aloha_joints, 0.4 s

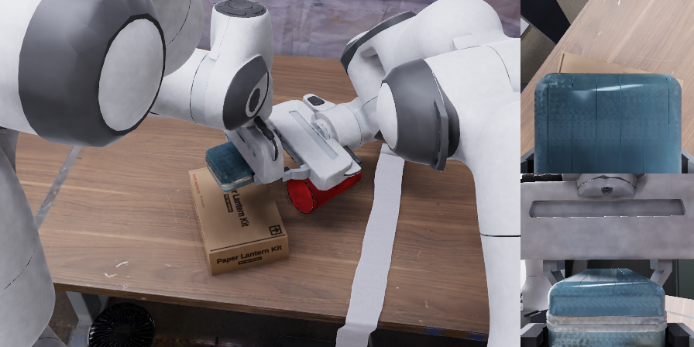R joints 17 49 -8 -92 74 72 -100, 505 64 155, -58 81 -2, 81 58 0, 78. L joints -34 6 18 -138 -4 143 -94, 476 107 172, 0 0 -100, 82 57 0, 77. Camera -180 4 833, 69 8 -72, 12 -99 0
[-0.596, 0.104, 0.307, -2.403, -0.062, 2.502, -1.639, 0.98, 0.304, 0.861, -0.139, -1.614, 1.294, 1.254, -1.750, 1.00]

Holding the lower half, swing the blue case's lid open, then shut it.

[-0.596, 0.106, 0.307, -2.399, -0.061, 2.501, -1.639, 0.46, 0.311, 0.849, -0.133, -1.635, 1.311, 1.268, -1.756, 0.49]
